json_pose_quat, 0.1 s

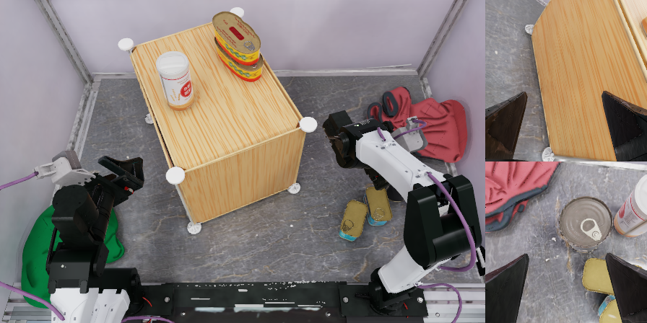R 307 -342 144, 26 -83 -49, -97 -23 -11, 84. L 237 292 254, 98 4 -20, 15 -82 56, 84. Camera -156 1 961, 50 3 -86, 1 -100 -3
{"right": {"position": [0.307, -0.342, 0.144], "rotation": [0.274, 0.661, -0.555, 0.425], "gripper": 0.084}, "left": {"position": [0.237, 0.292, 0.254], "rotation": [0.176, 0.734, 0.246, 0.608], "gripper": 0.084}}

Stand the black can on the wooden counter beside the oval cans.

{"right": {"position": [0.291, -0.345, 0.123], "rotation": [0.332, 0.663, -0.528, 0.413]}, "left": {"rotation": [0.176, 0.734, 0.245, 0.608]}}
